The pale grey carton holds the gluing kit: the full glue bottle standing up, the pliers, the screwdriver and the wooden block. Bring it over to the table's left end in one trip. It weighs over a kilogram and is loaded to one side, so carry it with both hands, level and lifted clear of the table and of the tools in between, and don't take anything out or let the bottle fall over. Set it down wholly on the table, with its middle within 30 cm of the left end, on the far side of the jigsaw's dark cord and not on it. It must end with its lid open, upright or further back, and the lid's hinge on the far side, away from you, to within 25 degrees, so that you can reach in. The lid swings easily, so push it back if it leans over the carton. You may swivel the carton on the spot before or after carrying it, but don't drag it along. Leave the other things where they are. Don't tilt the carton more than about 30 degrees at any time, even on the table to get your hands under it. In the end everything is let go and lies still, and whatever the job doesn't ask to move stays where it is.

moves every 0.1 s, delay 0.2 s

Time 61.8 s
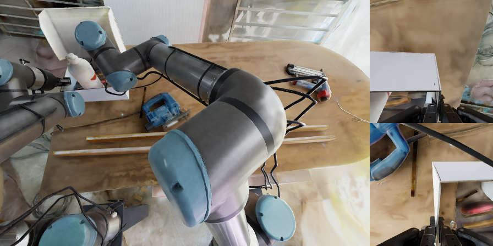C566 R434655374496593537401500490007 L373655359493585553401500487005

R493524500 L493525499
R494524500 L494524499500499500496
R495523500 L494523499
R495521500 L495521499
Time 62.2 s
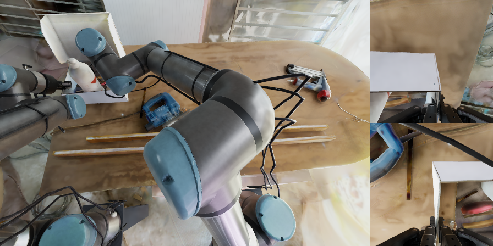C566 R432660375496593537401500490007 L371660359493585553401500487005

R496519500500499500493 L495520499
R496518499 L496518499
R497516499 L496516499
R497515499 L496515498
